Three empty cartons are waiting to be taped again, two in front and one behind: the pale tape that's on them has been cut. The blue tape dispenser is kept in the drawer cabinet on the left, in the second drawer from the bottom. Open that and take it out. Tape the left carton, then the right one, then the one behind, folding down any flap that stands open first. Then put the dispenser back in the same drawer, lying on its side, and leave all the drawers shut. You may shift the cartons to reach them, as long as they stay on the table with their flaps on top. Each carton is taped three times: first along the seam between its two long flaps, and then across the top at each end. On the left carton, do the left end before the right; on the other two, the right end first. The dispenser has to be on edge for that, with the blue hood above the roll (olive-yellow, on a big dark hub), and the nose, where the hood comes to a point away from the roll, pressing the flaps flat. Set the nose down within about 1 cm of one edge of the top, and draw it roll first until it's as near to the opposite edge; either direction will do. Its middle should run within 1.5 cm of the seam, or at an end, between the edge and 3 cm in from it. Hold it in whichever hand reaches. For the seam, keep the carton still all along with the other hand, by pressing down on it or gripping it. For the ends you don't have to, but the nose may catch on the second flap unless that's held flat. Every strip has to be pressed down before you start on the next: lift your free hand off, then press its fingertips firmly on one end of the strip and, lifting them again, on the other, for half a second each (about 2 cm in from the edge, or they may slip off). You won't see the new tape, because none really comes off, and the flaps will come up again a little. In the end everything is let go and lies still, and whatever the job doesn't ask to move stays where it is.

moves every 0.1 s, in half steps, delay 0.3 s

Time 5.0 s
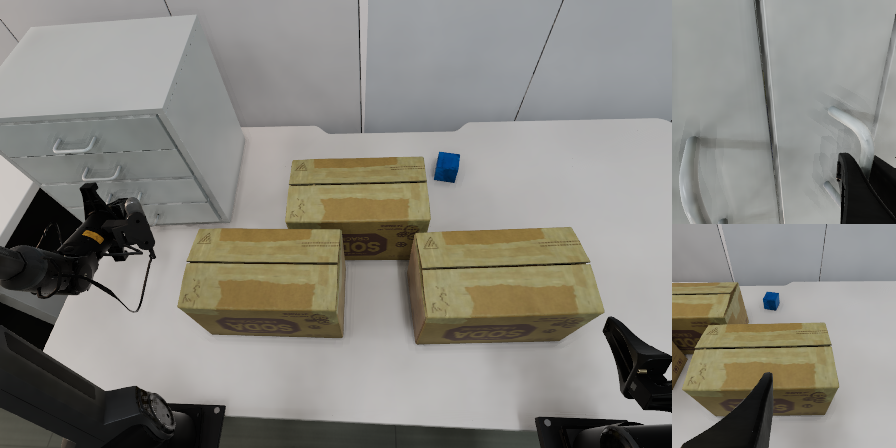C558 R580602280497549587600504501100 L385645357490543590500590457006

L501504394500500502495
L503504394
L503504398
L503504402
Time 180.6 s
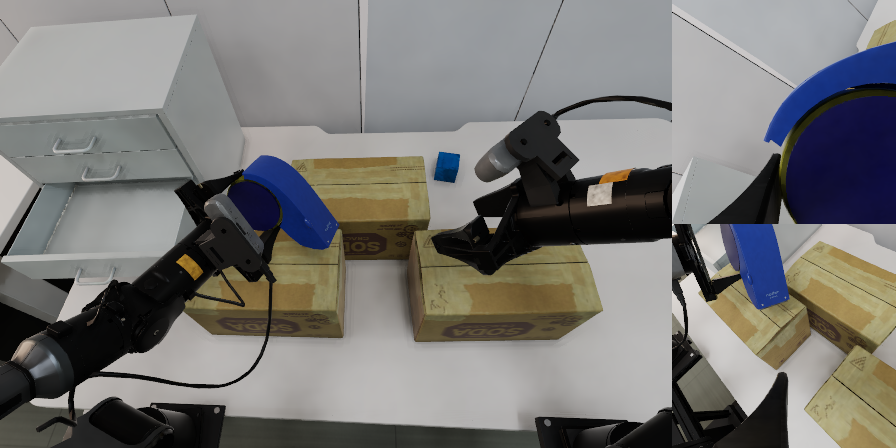C558 R538594307446571546577519560081 L459610332536531588546576454087

R656498462523570485500 L330492503469446516490
R621502470517558487500 L331486493469448514490
R591510477509542490500 L331484485467452512490
R551514487502524492500 L335490482462456508490
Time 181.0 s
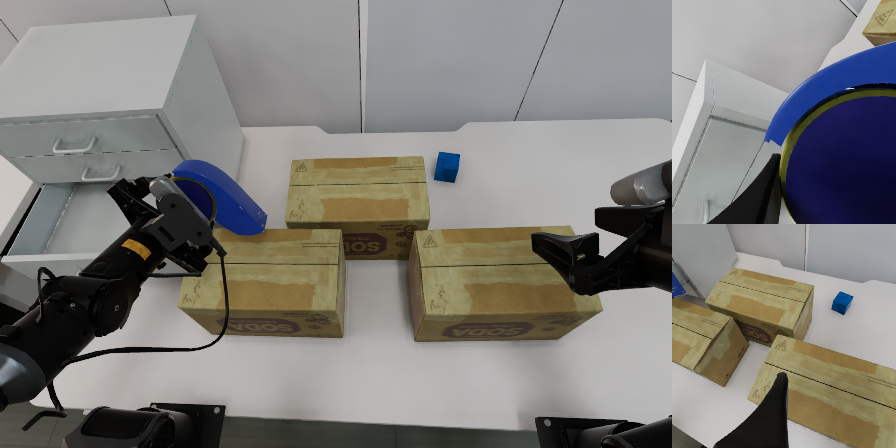C558 R562590302469563572594509533081 L433612334506546588551575457087

R528516493498512494500 L339500482458460504490
R514518495496506494500 L345524492452472496490
R512520497494504494500 L348544502449480491490
R512518499494504494500 L367574519451490476490
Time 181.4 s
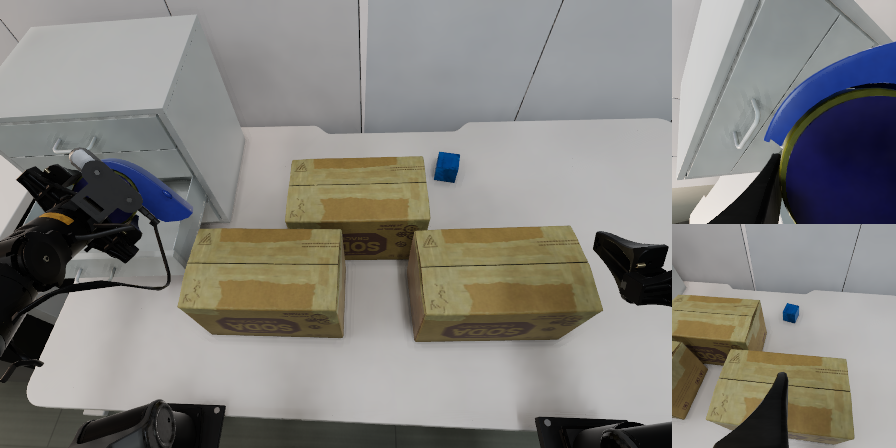C558 R574588298488556582599504512081 L404608333478559577558572462087

R510518499494502494500 L383596530456494464490
R508514498494502496500 L413608530463488450490
R506510500 L437608527469482442490
R502506500 L473584511473466439490
